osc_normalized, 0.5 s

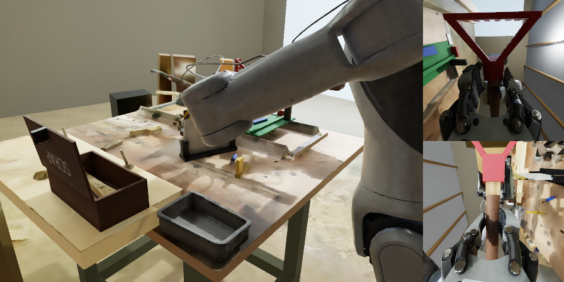R 405 -116 238, 43 90 1, 1 1 -100, 26. L 472 -95 237, 31 -95 0, -1 -1 100, 35. Camera -155 789 427, 64 -67 -37, -73 -69 0

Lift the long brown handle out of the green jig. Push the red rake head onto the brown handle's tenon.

[-0.001, 0.001, 0.001, -0.001, 0.001, 0.000, 1.00, -0.035, -0.004, 0.003, 0.000, 0.000, 0.000, 1.00]
